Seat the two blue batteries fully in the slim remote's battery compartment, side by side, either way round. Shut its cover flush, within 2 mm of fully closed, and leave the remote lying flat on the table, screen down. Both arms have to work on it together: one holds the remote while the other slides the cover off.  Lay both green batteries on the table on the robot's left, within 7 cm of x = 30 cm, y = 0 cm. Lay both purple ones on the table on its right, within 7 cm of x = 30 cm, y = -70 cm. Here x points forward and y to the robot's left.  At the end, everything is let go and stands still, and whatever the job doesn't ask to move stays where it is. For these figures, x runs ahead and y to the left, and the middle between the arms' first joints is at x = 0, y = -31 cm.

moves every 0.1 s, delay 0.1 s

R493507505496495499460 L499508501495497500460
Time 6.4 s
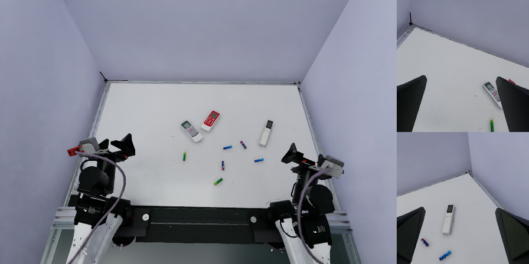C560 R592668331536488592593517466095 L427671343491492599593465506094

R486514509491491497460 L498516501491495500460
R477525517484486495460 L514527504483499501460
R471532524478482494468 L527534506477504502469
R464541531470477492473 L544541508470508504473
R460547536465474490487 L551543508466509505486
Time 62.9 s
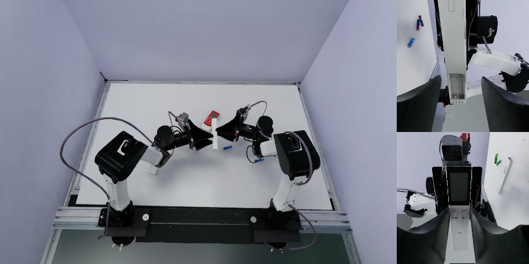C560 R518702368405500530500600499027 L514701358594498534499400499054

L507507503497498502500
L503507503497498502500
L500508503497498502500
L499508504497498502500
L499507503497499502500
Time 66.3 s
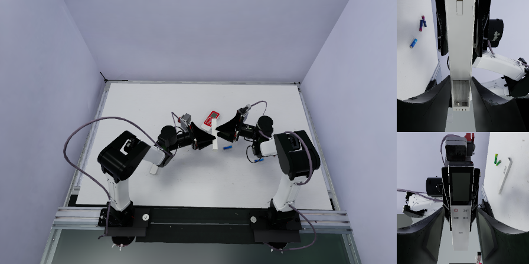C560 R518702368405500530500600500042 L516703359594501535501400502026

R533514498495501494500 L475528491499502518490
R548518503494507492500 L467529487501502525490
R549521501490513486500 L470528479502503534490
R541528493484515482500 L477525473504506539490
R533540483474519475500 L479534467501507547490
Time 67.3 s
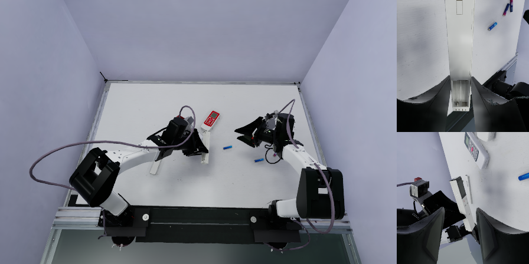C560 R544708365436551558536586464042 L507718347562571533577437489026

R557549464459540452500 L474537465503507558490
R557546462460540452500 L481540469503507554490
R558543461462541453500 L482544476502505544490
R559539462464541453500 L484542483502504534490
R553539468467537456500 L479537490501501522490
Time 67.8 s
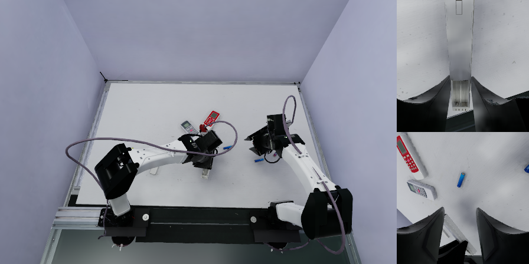C560 R557716358494588547545545423042 L509730336521593531596487474026

R547539473470533458500 L479530495501499515490
R540541476475526465500 L483521499501498509490
R535540478479520471500 L485519498501499507490
R530535478484513479500 L484520497499499506490
R525528479487508484500 L484520495499499506490
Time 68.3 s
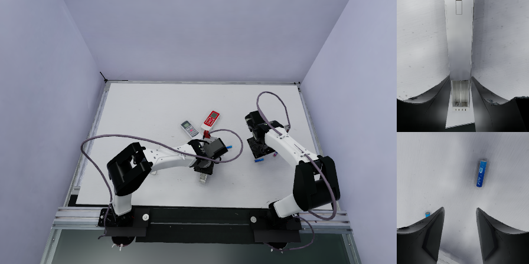C560 R565729355533592520530510405042 L507737336513594532597496475026

R520518481491504488500 L485516496499499506490
R517515481491503489500 L486513495499499505490
R516515480491502490500 L487511496499499505490
R515515480490501490500 L486510496499499505490
R515515480490501491500 L486510496499499505490
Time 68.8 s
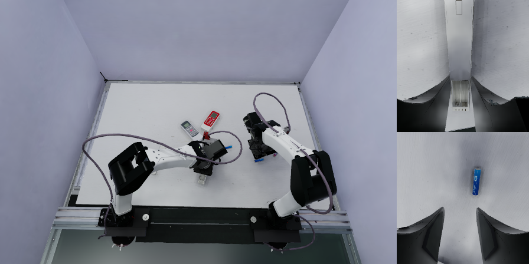C560 R566730355536591519527510404042 L506739336512594532597496474026

R515515480490501491500 L486510495499499505490
R514514480490501492500 L487509495499499505490
R510509484493501494500 L492505497499499503490
R506503490496500496500 L495502499
R503500495 L497501499
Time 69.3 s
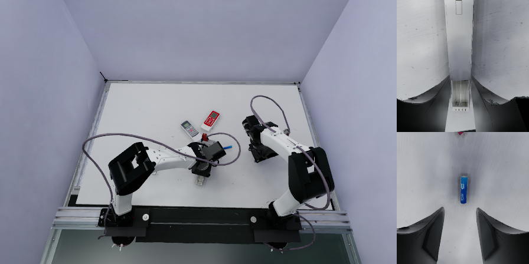C560 R569733351542590513527501404042 L504741335509594532597499475026

L497501498
L498501498
L498501498
L498501498
L498500499
L498501499
L498500498
L499500498
R503505505501501501483 L499500499500500501529
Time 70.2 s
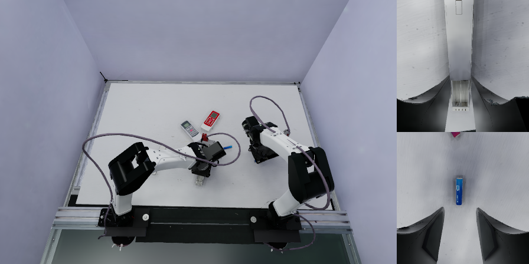C560 R570733350544589512527500404042 L503741335509594532597499475026

R506511509502501502483 L499500499500500501529
R508516508502502502488 L500500499500500500527
R510519508501502501500 L502500501
R506518508 L498492500500500501500
R503515509 L493485498499500503500
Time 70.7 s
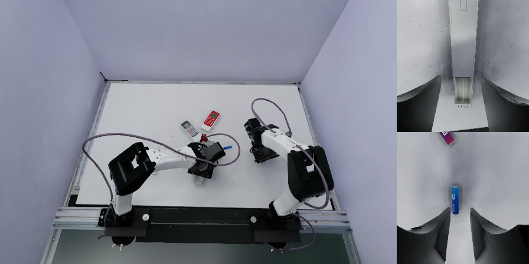C560 R573737349544589509524498403026 L502741334507595531597501475054

R502513508 L497466505503501500500
R501512506501500501500 L504447515509502495500
R501509506 L496436526518504489500
R500506506 L483433533525505485500
R500503506 L455450534528505486500
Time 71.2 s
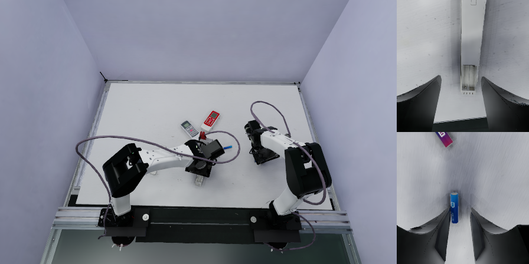C560 R573742350544589509524497403026 L498730336509592537597501474054

R501502505 L436470533530505489500
R501502505 L430486532530506491500
R501502505 L433490533531506491500
R500502504 L444488535532505490500
R500502503 L452486536531505490500
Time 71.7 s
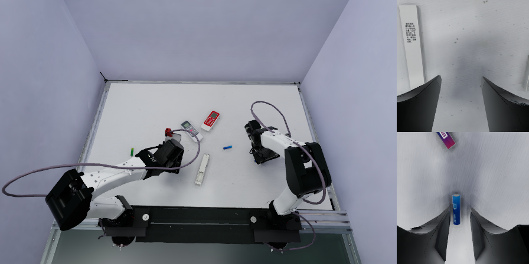C560 R574742350544589510524499403026 L467729341514580558597501476054

R499501501 L465490531526504492500
L473495527522504493500
L490499519515506496500
L502502514511507497500
L512493514509507496500
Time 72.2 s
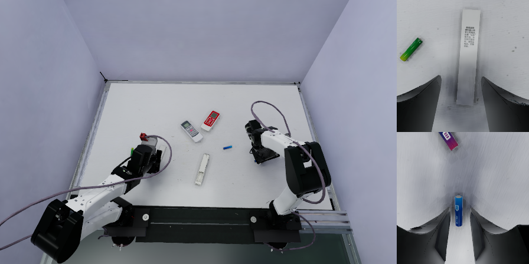C560 R574742351544589510524499403026 L447735346512568573598502481054

L513489513509507496500
L512486512508506496500
L512486511508505496500
L511487510507505496500
L510487510507505497500
